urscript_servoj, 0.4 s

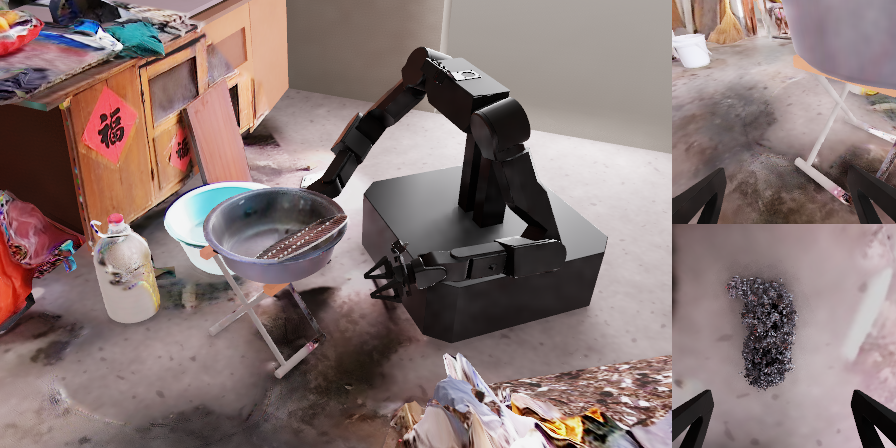R joints -24 34 58 -82 -48 -29 66, 371 -234 111, 8 -2 -100, 20 -98 4, 91. L joints -16 -21 8 109 20 -12 -17, 387 290 321, 96 -17 -22, -19 -98 -7, 82. Camera 922 1479 1400, -29 -77 -56, -94 35 0
servoj([-0.4106, 0.5913, 1.0159, -1.4389, -0.8412, -0.5030, 1.1483]) # right
rq_move(23) # right
servoj([-0.2786, -0.3689, 0.1407, 1.8974, 0.3421, -0.2038, -0.2883]) # left
rq_move(47) # left

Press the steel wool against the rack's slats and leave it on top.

servoj([-0.4810, 0.4984, 1.0680, -1.2079, -0.8815, -0.3427, 1.1860]) # right
rq_move(25) # right
servoj([-0.2840, -0.4381, 0.2488, 1.9761, 0.7449, -0.2301, -0.5036]) # left
rq_move(79) # left
